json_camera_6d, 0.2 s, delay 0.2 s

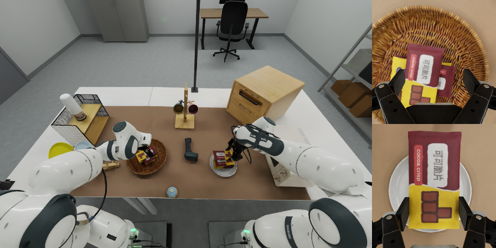R 272 199 964, -40 62 67, -5 -75 66, 66. L -244 181 994, 20 50 84, 66 57 -49, 87. Camera 964, -1 -65 -76
{"right": {"position": [0.272, 0.199, 0.964], "rotation": [-0.916, -0.227, -0.332, -0.054, -0.747, 0.663], "gripper": 0.066}, "left": {"position": [-0.244, 0.181, 0.994], "rotation": [0.722, -0.658, 0.214, 0.662, 0.565, -0.492], "gripper": 0.087}}

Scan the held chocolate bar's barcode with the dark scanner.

{"right": {"position": [0.251, 0.174, 0.941], "rotation": [-0.807, -0.372, -0.460, -0.011, -0.768, 0.641], "gripper": 0.026}, "left": {"position": [-0.178, 0.169, 1.003], "rotation": [0.531, -0.740, 0.413, 0.839, 0.392, -0.377], "gripper": 0.088}}
